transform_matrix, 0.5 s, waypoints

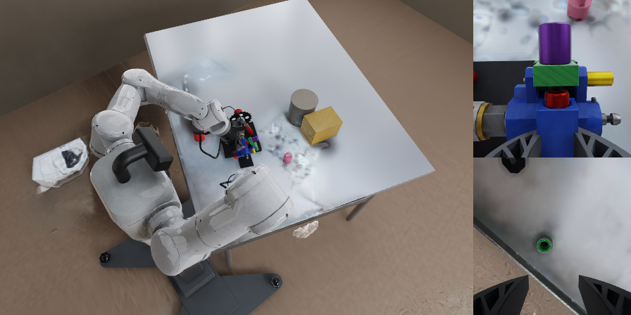R 262 -177 116, 2 -5 -100, 88 48 -1, 39. L 409 91 139, 42 -17 -89, -39 -92 -1, 25. Camera -6 -449 1199, 30 41 -86, 81 -59 0
right matrix: -0.476 0.879 0.023 0.262 0.877 0.477 -0.054 -0.177 -0.058 -0.006 -0.998 0.116; gripper: 0.039
left matrix: 0.821 -0.388 0.419 0.409 -0.349 -0.921 -0.170 0.091 0.452 -0.006 -0.892 0.139; gripper: 0.025

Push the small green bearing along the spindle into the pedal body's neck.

right matrix: -0.594 0.804 0.002 0.251 0.804 0.594 -0.001 -0.179 -0.002 0.001 -1.000 0.032; gripper: 0.040
left matrix: 0.821 -0.389 0.418 0.409 -0.349 -0.921 -0.171 0.091 0.452 -0.005 -0.892 0.139; gripper: 0.000
